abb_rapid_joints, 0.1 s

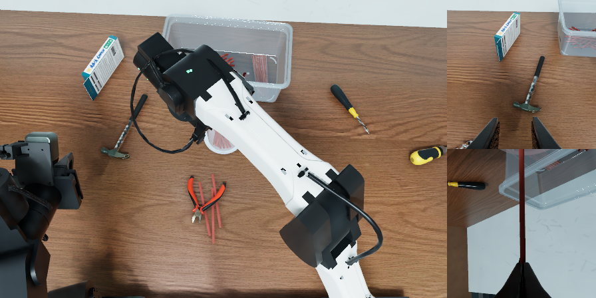R joints 46 126 130 -82 49 -97, 407 -17 253, 64 -43 -64, 64 76 12, 2. L joints 15 33 35 -32 14 8, 247 285 233, 87 2 -49, 2 -100 0, 23. Camera 1 -2 858, 40 1 -91, 4 -100 0
T_ROB_R: MoveAbsJ [46.4,126.0,129.7,-82.3,49.3,-97.1], vmax, fine, tool0;
T_ROB_R: g_MoveTo 2.2;
T_ROB_L: MoveAbsJ [14.5,33.4,34.6,-31.9,13.7,8.3], vmax, fine, tool0;
T_ROB_L: g_MoveTo 23.3;

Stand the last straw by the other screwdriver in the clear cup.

T_ROB_R: MoveAbsJ [47.7,123.2,115.1,-71.9,49.3,-94.5], vmax, fine, tool0;
T_ROB_R: g_MoveTo 0.0;
T_ROB_L: g_MoveTo 24.2;
